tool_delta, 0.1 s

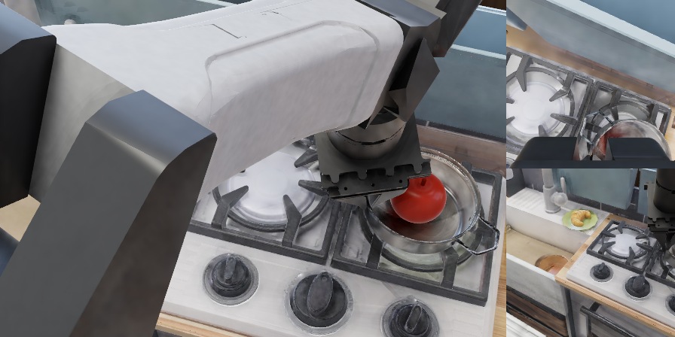R 96 535 329, 10 92 39, 99 -14 7, 3. Camera 595, 0 83 56, 100 0 0

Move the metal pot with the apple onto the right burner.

R508506510497506498497
